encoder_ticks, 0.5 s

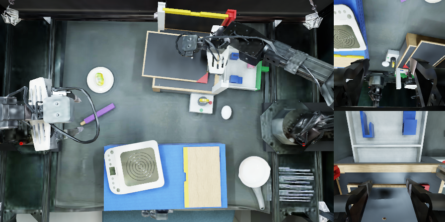R joints -40 9 16 2 63 -34, 233 -171 96, 0 3 -100, -100 10 0, 64. L joints 6 -38 27 0 71 -1, 29 215 294, 5 -49 -87, 99 12 -1, 63. Camera -4 5 848, 8 -2 -100, 0 -100 2
1595,2155,2229,2073,2766,1660,64,2118,1618,2351,2048,2860,2032,63

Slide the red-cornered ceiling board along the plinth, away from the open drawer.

1603,2163,2210,2076,2769,1664,64,2118,1618,2351,2048,2860,2032,64
